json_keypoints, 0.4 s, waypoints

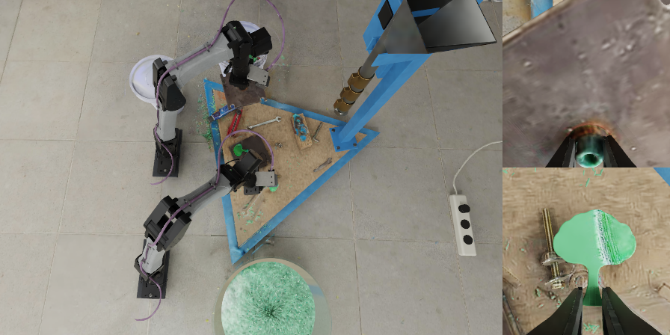R 391 95 51, 53 3 -85, 6 -100 0, 12. L 305 423 223, 2 2 -100, -18 -98 -2, 16. Camera 353 -134 1111, -1 27 -96, 100 3 0
{"right": {"points": [327.0, 91.6, 152.9, 390.0, 111.1, 51.3, 392.0, 79.2, 51.5]}, "left": {"points": [302.5, 421.5, 342.6, 301.7, 405.7, 222.3, 308.1, 441.0, 223.0]}}

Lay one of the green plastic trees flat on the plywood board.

{"right": {"points": [335.4, 40.4, 142.1, 399.5, 59.9, 42.0, 401.8, 40.0, 41.6]}, "left": {"points": [302.2, 420.8, 338.5, 298.8, 410.3, 218.5, 302.4, 430.0, 218.4]}}
